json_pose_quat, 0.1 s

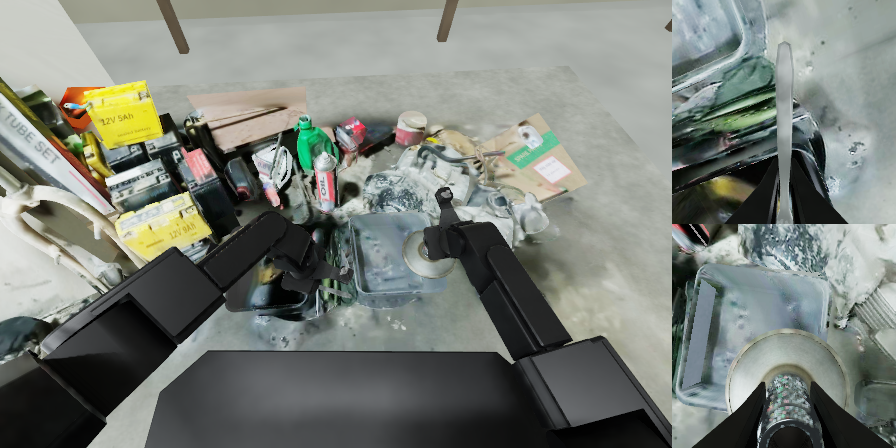R 552 -196 179, 49 10 -87, 21 -98 0, 34. L 463 76 128, -5 -20 -98, -96 29 -1, 9. Base. Camera 218 24 780, 53 1 -85, 1 -100 0
{"right": {"position": [0.552, -0.196, 0.179], "rotation": [0.025, -0.960, -0.103, -0.258], "gripper": 0.034}, "left": {"position": [0.463, 0.076, 0.128], "rotation": [0.080, 0.591, -0.800, 0.065], "gripper": 0.009}, "base": [0.000, 0.000, 0.000]}

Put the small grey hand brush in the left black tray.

{"right": {"position": [0.554, -0.187, 0.174], "rotation": [0.029, -0.961, -0.099, -0.255], "gripper": 0.000}, "left": {"position": [0.472, 0.082, 0.132], "rotation": [0.079, 0.635, -0.765, 0.076], "gripper": 0.000}}
